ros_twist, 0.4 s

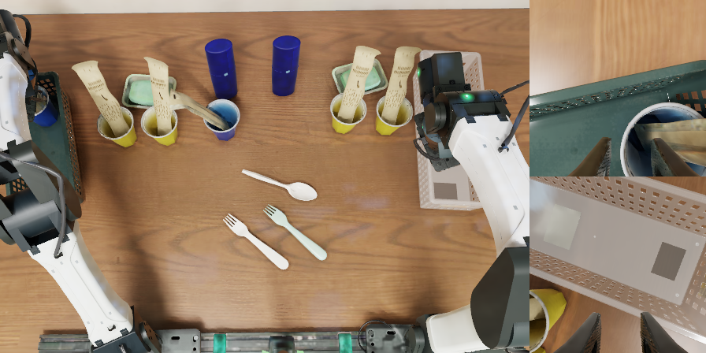R 345 -299 157, 20 -38 -90, -96 -28 -9, 25. L 456 518 118, 8 49 -87, 99 2 10, 26. Camera 41 30 900, 32 0 -95, -2 -100 0

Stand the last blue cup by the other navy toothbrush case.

right_twist: {linear: {x: 0.000, y: 0.000, z: 0.000}, angular: {x: 0.00, y: 0.00, z: 0.00}}
right_gripper: {position: 0.026}
left_twist: {linear: {x: -0.001, y: -0.001, z: -0.030}, angular: {x: 0.00, y: -0.01, z: 0.00}}
left_gripper: {position: 0.026}
